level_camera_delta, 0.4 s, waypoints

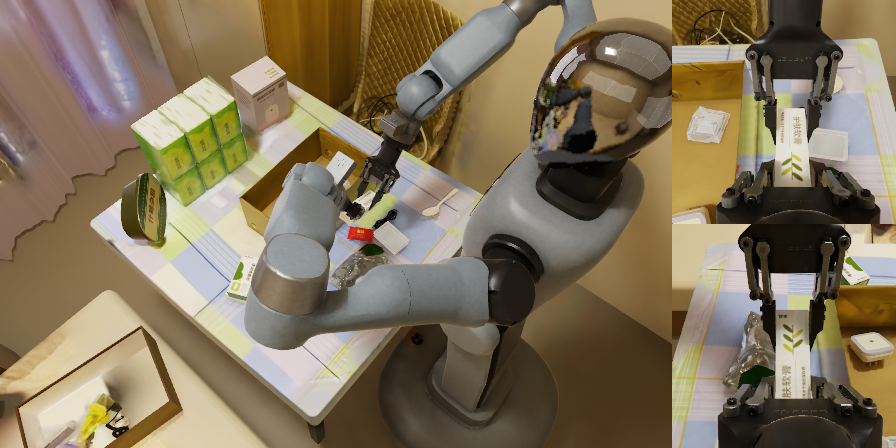R 75 1001 700, -38 83 -42, -76 -1 65, 37. L 50 987 671, 33 85 41, 76 2 -65, 36. Camera 1170, 0 84 54, 100 0 0

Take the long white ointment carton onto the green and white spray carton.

R500500500500500500499 L500500500500500500496
